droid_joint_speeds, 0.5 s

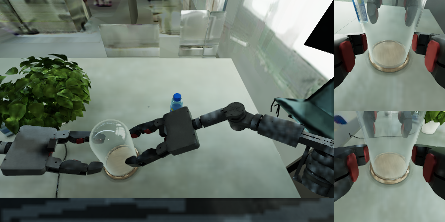R joints 150 -82 5 51 -42 47 -92, 471 151 125, -10 90 -43, 99 11 0, 106. L joints 2 11 48 -86 2 -61 -47, 449 280 123, 16 -89 -43, -98 -18 -1, 106. Torso joints 556. Base. Head 0 49. Camera 136 -1 747, 66 0 -75, 0 -100 0

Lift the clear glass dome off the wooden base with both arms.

[0.03, 0.02, -0.01, 0.07, -0.03, -0.03, 0.08, 0.00, -0.06, -0.08, -0.04, -0.08, 0.12, 0.04, -0.12, 0.00, 0.000, 0.000, 0.000, -0.002, 0.00, 0.00]
